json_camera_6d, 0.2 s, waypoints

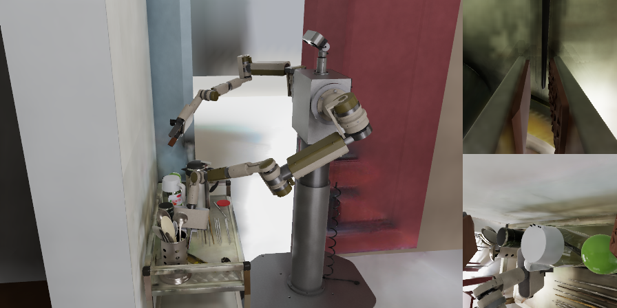R -281 -70 1949, -44 77 -46, -17 43 89, 84. L -193 393 1778, -14 99 9, 98 12 16, 11. Camera 1000, 0 -94 -34
{"right": {"position": [-0.281, -0.070, 1.949], "rotation": [-0.883, -0.466, 0.062, -0.166, 0.432, 0.886], "gripper": 0.084}, "left": {"position": [-0.193, 0.393, 1.778], "rotation": [-0.146, -0.108, 0.983, 0.980, 0.122, 0.158], "gripper": 0.011}}

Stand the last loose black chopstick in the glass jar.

{"right": {"position": [-0.281, -0.070, 1.949], "rotation": [-0.882, -0.467, 0.062, -0.166, 0.432, 0.886], "gripper": 0.084}, "left": {"position": [-0.192, 0.395, 1.779], "rotation": [-0.145, -0.108, 0.984, 0.980, 0.122, 0.158], "gripper": 0.010}}
